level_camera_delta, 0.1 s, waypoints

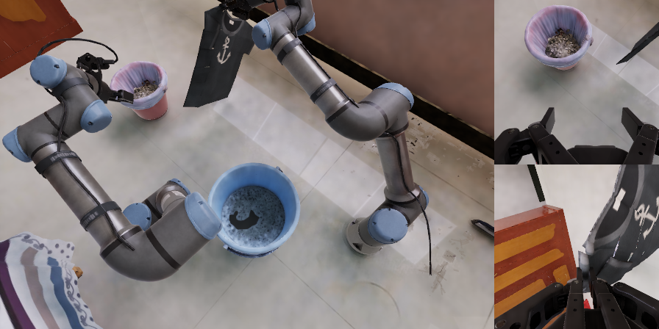R -91 562 897, -82 49 28, 31 81 -50, 10. L -463 700 590, 3 89 46, 100 -1 -3, 88. Camera 1126, -1 90 43, 100 1 0

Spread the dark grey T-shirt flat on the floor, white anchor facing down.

R501496498501500500490
